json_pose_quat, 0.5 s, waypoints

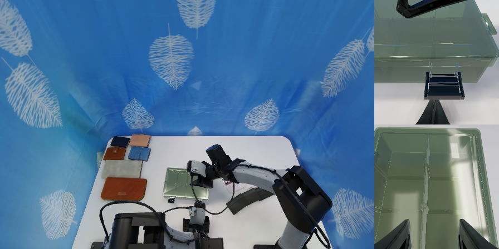R 273 18 60, 3 73 -68, 100 -5 0, 43. L 163 3 13, 90 -4 -44, -5 -100 -1, 0. Camera -66 20 864, 63 3 -78, 2 -100 -2
{"right": {"position": [0.273, 0.018, 0.060], "rotation": [0.275, -0.664, -0.634, -0.287], "gripper": 0.043}, "left": {"position": [0.163, 0.003, 0.013], "rotation": [0.008, 0.847, -0.026, 0.530], "gripper": 0.000}}

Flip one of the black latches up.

{"right": {"position": [0.272, 0.016, 0.049], "rotation": [0.266, -0.671, -0.634, -0.276], "gripper": 0.044}, "left": {"position": [0.178, 0.000, 0.043], "rotation": [0.012, 0.846, -0.031, 0.532]}}
